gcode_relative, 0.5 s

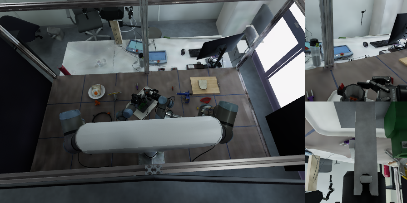R 601 -3 185, 65 72 -26, -75 66 -2, 73. L 502 46 302, 77 -43 -46, -44 -89 10, 41. Camera -192 -6 1651, 42 -3 -91, -7 -100 0

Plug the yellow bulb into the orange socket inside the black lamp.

T1 G91 G1 X-12.2 Y-13.7 Z24.6 A0.0 B0.0 C0.0 S73.4
T2 G91 G1 X0.0 Y0.0 Z0.0 A0.0 B0.0 C0.0 S40.2
